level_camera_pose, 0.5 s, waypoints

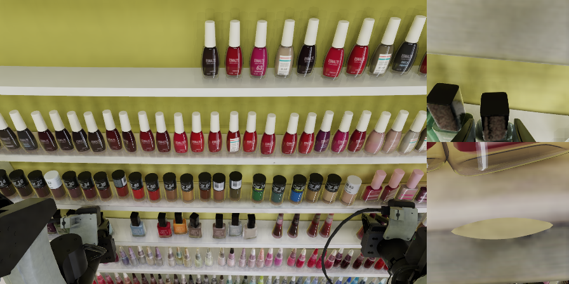R 365 573 412, 3 25 97, 100 2 -4, 26. L -278 586 408, -10 27 96, 100 0 10, 29. Camera 503, -1 63 78, 100 1 0
R591643353503525597600502496026 L430647352490527596600500510029

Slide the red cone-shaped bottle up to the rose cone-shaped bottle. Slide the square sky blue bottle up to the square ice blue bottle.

R589635344502524597600501497025 L438642345494526596600500506037
